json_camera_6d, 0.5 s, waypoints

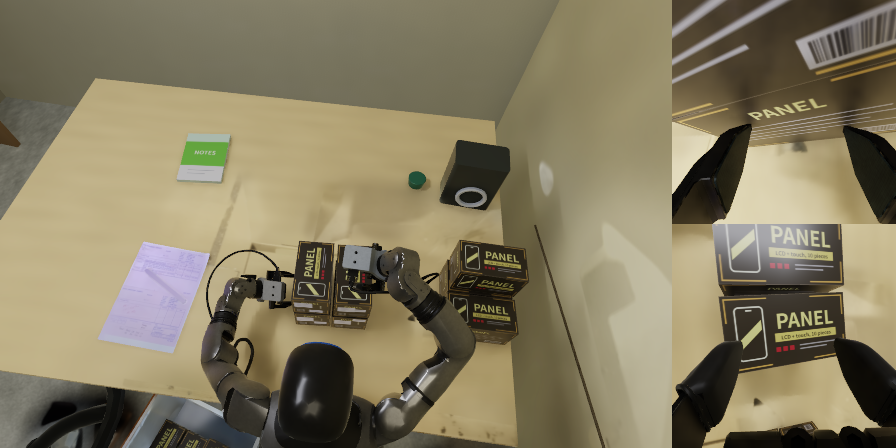R 58 108 948, -46 21 86, 15 -94 31, 66. L -117 183 1144, 83 9 55, -6 99 -8, 66. Camera 1121, 2 -53 -85
{"right": {"position": [0.058, 0.108, 0.948], "rotation": [-0.874, -0.273, -0.403, 0.151, -0.939, 0.307], "gripper": 0.066}, "left": {"position": [-0.117, 0.183, 1.144], "rotation": [0.559, -0.039, -0.828, -0.057, 0.995, -0.085], "gripper": 0.066}}

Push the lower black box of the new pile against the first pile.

{"right": {"position": [0.057, 0.109, 0.950], "rotation": [-0.875, -0.265, -0.406, 0.139, -0.940, 0.312], "gripper": 0.066}, "left": {"position": [-0.124, 0.183, 1.140], "rotation": [0.541, -0.028, -0.840, -0.079, 0.993, -0.084], "gripper": 0.066}}
